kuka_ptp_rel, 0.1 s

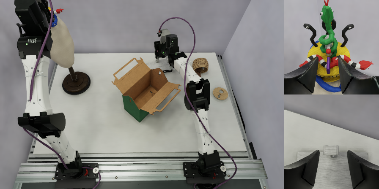R joints 13 149 137 -15 -5 -3, 679 -125 128, 84 30 -45, 33 -94 0, 55. L joints 4 107 138 -31 -20 -1, 505 399 518, 91 42 1, 42 -91 1, 40. Camera -154 3 952, 53 -1 -85, -1 -100 1

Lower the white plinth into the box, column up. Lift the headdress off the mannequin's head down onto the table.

R: GRIP(54.9)
L: PTP_REL {A1 0.03, A2 0.12, A3 0.20, A4 -0.08, A5 0.03, A6 0.00}
L: GRIP(40.0)
